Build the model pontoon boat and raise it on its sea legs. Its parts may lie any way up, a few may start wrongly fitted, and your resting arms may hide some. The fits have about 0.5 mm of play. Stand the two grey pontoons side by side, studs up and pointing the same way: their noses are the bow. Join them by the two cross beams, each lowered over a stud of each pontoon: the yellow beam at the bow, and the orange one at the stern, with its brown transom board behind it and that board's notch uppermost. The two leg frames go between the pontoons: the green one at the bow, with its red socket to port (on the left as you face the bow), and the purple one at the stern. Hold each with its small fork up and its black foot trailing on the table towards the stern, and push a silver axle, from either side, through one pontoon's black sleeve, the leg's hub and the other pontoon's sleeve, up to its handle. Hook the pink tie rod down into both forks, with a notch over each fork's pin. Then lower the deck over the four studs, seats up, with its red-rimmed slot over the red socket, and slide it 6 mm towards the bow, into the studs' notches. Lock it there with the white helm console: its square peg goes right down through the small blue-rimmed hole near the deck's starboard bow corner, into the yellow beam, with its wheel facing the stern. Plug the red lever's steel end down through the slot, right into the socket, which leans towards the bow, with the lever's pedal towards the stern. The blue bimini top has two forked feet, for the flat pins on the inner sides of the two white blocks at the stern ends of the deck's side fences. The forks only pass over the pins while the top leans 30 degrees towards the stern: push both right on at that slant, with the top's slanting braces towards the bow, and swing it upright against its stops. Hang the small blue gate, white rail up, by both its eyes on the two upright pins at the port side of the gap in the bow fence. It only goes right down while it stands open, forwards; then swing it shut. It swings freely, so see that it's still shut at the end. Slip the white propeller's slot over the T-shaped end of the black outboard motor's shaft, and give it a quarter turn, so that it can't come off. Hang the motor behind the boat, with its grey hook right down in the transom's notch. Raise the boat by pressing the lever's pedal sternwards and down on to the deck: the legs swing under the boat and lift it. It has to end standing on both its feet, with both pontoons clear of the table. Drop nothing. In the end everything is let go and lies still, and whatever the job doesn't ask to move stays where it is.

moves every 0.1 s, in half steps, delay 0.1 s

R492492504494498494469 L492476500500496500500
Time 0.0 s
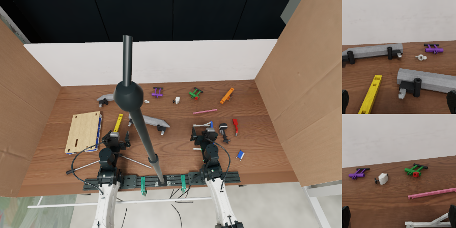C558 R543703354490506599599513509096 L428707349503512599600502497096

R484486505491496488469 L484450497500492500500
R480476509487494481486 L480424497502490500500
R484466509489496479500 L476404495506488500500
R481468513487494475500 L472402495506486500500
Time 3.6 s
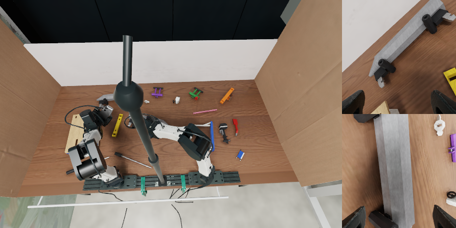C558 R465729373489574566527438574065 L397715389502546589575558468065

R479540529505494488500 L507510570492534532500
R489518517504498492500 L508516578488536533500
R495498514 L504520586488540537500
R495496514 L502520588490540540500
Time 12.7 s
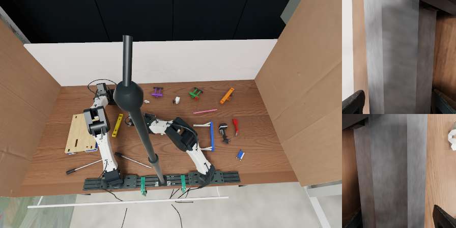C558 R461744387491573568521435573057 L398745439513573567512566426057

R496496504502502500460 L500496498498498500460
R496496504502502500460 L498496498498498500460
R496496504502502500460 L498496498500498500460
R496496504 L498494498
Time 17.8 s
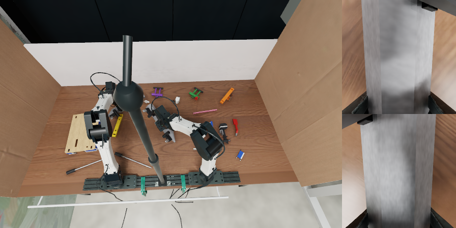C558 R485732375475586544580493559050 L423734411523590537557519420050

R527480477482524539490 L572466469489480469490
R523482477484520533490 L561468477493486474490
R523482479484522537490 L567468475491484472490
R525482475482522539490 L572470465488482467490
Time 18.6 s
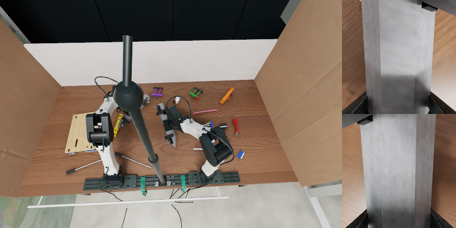C558 R494731372463584539590522538050 L438734398535590527573491433050

R523486475484520535490 L569472471487484469490
R523488473482522539490 L574472466486482467490
R521488473484518533490 L563472473489486471490
R519490473482518535490 L569470471490484467490
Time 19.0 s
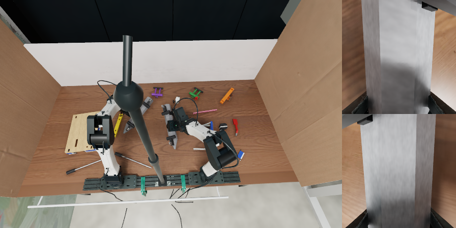C558 R499732370457582538590536525050 L446734391542589520578476443050

R521492473482520539490 L574472468488480465490
R519492475486516533490 L563474475489484469490
R519496471484518535490 L569476471486484467490
R522496469482518539490 L574480468484482465490
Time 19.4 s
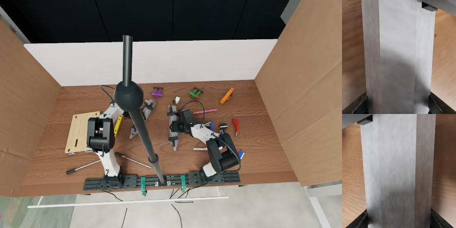C558 R504733368451579537587548512050 L454734384549586517581463454050

R519494473484516533490 L563480473487486469490
R517496471484516535490 L570480467486484467490
R517498471484518539490 L574482466484480465490
R517498473486514533490 L564482469485486469490
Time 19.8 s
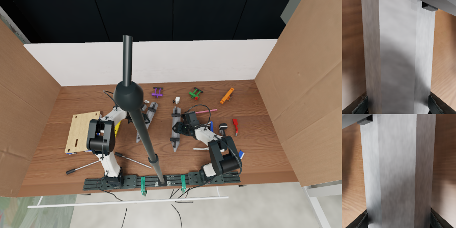C558 R509735366445574538579561497050 L463735377557581516580450468050

R509514474487510527490 L564484469483486469490
R501520478493506524490 L559484473485486469490
R501532476491504522490 L562484469485486471490
R503534472487502517490 L551480476489492475490
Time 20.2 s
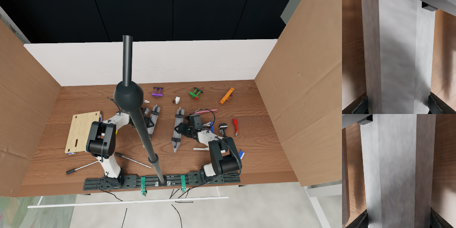C558 R511738365441570540573567492050 L470737371563576514577439480050

R499520474489500514490 L539486488493494480490
R497504480493498512490 L530492497497498482490
R497500484495498512490 L528498497499500484490
R497500484496498510490 L528500497499502486490
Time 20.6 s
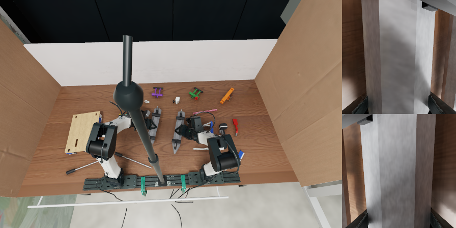C558 R512740364440570539572568488050 L473738370566574515575435487050

R497500484496498510490 L526502495499504488490
R497500484496498510490 L526504495499504488490
R497500484496498510490 L526508495499504488490
R497500484496498510490 L524510495497504488490
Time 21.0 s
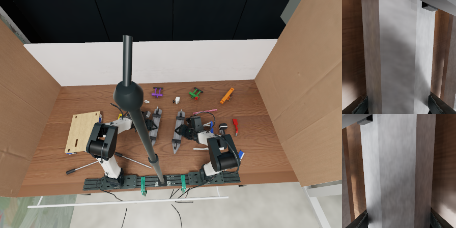C558 R512740364440570539572568488050 L474740369567572516574434488050

R497500484496498510490 L522508495496506490490
R497500484496498510490 L520504497496506490490
R497500486498498508490 L520502499498508490490
R499498488498498506490 L520502499498508490490
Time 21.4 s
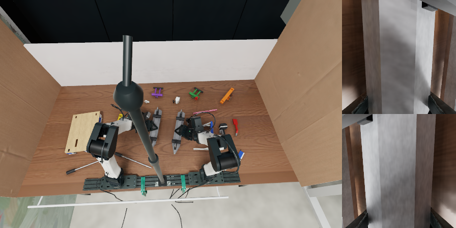C558 R511740363439569538571569488050 L474740369568572516573433490050

R499500488498498506490 L520502499500508492490
R499498488498498506490 L518500501500508492490
R499498488498498506490 L518500501500506492490
R499498488498498506490 L518500501500506492490
R499500488498498506490 L518500501500506492490
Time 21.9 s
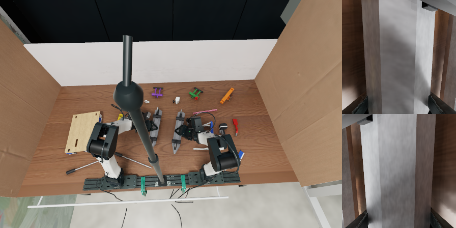C558 R511740363439569538571569488050 L475741368568571516573432490050

R501498488498498506490 L518500501500508492490
R500498490 L518500501500508492490
R500498494 L518500501500508492490
R498498492 L518500501500508492490
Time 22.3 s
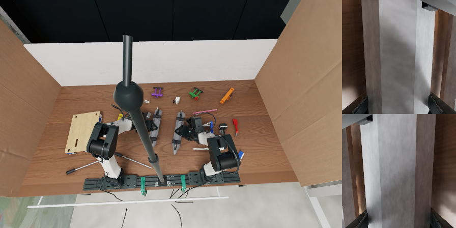C558 R512741363438569538570570487050 L475741368568571516573432490050

R498498492 L518500501500508492490
R498498492 L518500501500508492490
R498498492 L518500501500508492490
R498498492 L518500501500508492490
R500496496 L516496503502506494490
R500494500 L512492505504506494490
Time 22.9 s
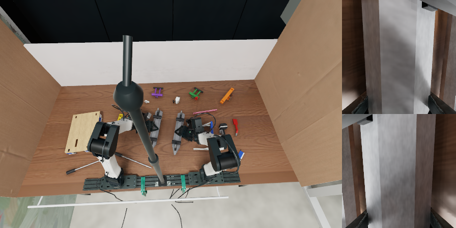C558 R511741362437569536570570487050 L476742368569571514572431490050

R500494502 L508492508504504496490
R500494502 L506492508
R500494502 L504494508
R500494502 L504492510
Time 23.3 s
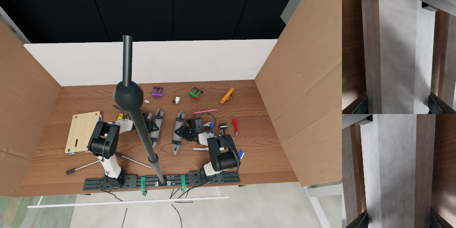C558 R511741362437569536569571487050 L476742367571570513571430490050

R500494502 L504492510
R500494502 L504492510
R496508498 L506504510506504498490
R492518496502498500490 L508512510508504500490
R490528492 L506518508506504500490
R492528490494498500490 L504512502
R493530488492498498490 L502514500
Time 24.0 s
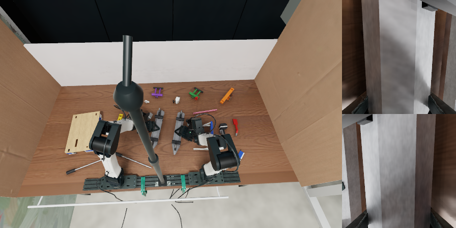C558 R511742362436567539569572489050 L477743369571569513570430487050

R492526492 L502514502504502500490
R492528492 L502518502
R494528490 L500522496
R498522494496498498490 L498516492496500502490
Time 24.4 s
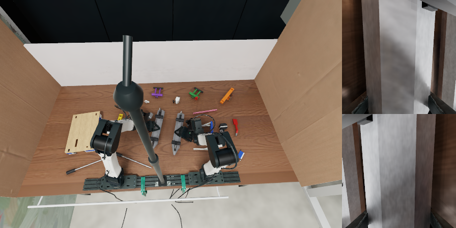C558 R511744362436567539568572489050 L478744370572568515570430485050

R502512498498500498490 L494514492494498502490
R502510500 L494514492494498504490
R500510498 L494512492494498504490
R498510498 L494512492494498504490
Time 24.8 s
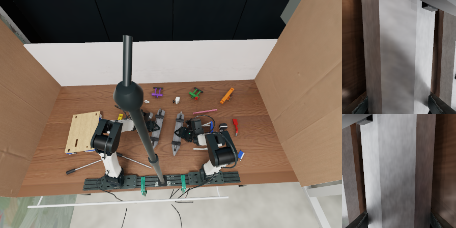C558 R511744362436567538568572489050 L478744370572568515569429485050

R498510498 L494512492
R498510498 L494512494
R498510498 L494512494
R500510498 L494512494
R500510498 L494512494
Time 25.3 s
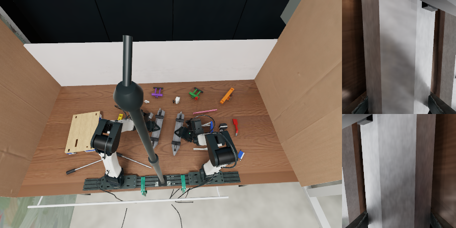C558 R511744362436566538568572489050 L478745370572568514569429485050

R502510498 L494512494
R502510498 L494512494
R502510498 L496510496
R502510498 L496510496
R502510498 L496508496
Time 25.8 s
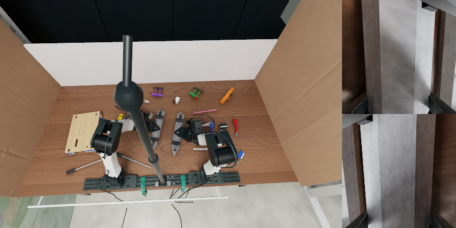C558 R511744362436566538568572489050 L478745370572568514569429486050

R502510498 L496508496
R502508498 L496508496
R504508498 L496508498
R504508498 L496508498
R504508500 L496508498
R504508498 L496508496
R504508498 L496508496
R504508498 L496508498
R504508500 L496508498
R504508500 L496508498
R504508498 L496508498
R502508498 L496508498
R502508498 L496508498
R502504498 L494502500504500504490
R502502500500500500490 L492496504506500506490
R500500500 L492494506508500508490
L490494506508500510490
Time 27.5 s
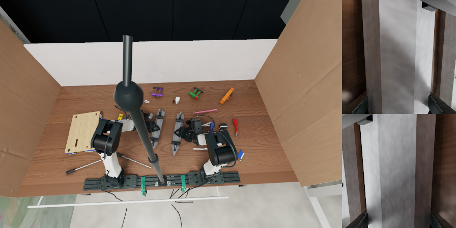C558 R510744362435566538568573489050 L478745369572568513569429487050

L488490507510500510490
L492494504506500506490
L496498504502498504490
L496498504
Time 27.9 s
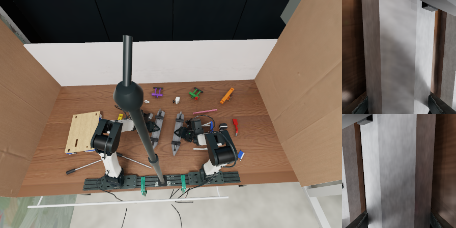C558 R510744362435566538567573489050 L478745369571569513570430487050

L496498504
L496498504
L494498504
L494498504
L494498504
L494498504
L494498504
L490488508504496504490
L485480511504494502490
L484484507502492502490
L484488499502492502490
L486486503504492502490
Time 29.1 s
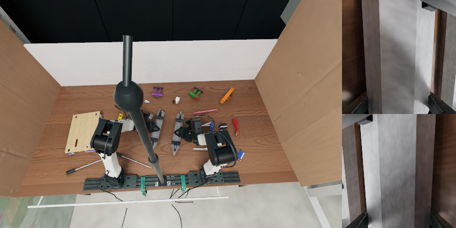C558 R510744362435566538567573489050 L477745369571569513570430486050

L486486507504492502490
L486496507502492502490
L486504505500492502490
L486510503498492502490
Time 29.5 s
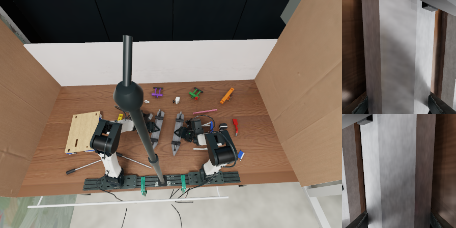C558 R510744362435566538567573489050 L477745368571569513570430486050

L486512503496492504490
L486512503496494504490
L486514503498494504490
L494506504498496502490
L502498504500498500490
L500498506
L498498506
L498498508
L498498508
L496498508
L496498508
L498498508
L498498508
L496498508
L496498508
L496498508
L498498508
L498498508
L498498506
L498498506
L498498506
L498498506
L498498506
L498498506
L498498506
L498498506
L500498506
L500498504
L500498504
L500498504
L500498506
L500496506
R500500500500500500514 L500494508502500500490
